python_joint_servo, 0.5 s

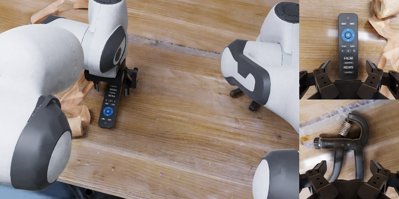R joints 3 44 3 -93 -3 135 -19, 679 -181 26, -3 0 -100, -32 -95 1, 85. L joints -6 34 1 -109 -2 132 129, 577 199 33, -19 -1 -98, -6 100 1, 70. Camera 117 -14 1043, 41 10 -91, 23 -97 0
right.servo_j([0.058, 0.774, 0.050, -1.616, -0.053, 2.362, -0.329])
right.gripper.move(0.085)
left.servo_j([-0.097, 0.587, 0.014, -1.906, -0.040, 2.301, 2.246])
left.gripper.move(0.070)

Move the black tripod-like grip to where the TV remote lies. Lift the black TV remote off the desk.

right.servo_j([0.057, 0.794, 0.049, -1.605, -0.055, 2.394, -0.329])
left.servo_j([-0.098, 0.602, 0.012, -1.908, -0.042, 2.332, 2.238])
